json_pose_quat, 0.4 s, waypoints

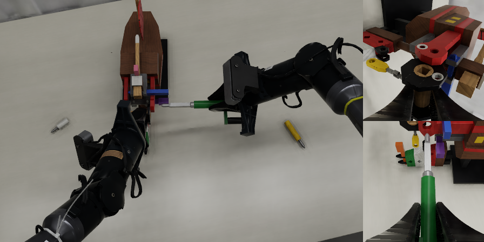R 367 -91 155, 9 69 -72, 99 -11 2, 14. L 355 63 154, 78 -33 -54, 56 -5 83, 17. Camera 76 18 904, 33 -4 -94, -13 -99 0
{"right": {"position": [0.367, -0.091, 0.155], "rotation": [0.243, -0.688, -0.621, -0.288], "gripper": 0.014}, "left": {"position": [0.355, 0.063, 0.154], "rotation": [0.422, 0.687, 0.546, 0.229], "gripper": 0.017}}

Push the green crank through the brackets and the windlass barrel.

{"right": {"position": [0.366, -0.090, 0.155], "rotation": [0.242, -0.689, -0.620, -0.286], "gripper": 0.000}, "left": {"position": [0.360, 0.064, 0.154], "rotation": [0.424, 0.689, 0.542, 0.226], "gripper": 0.002}}
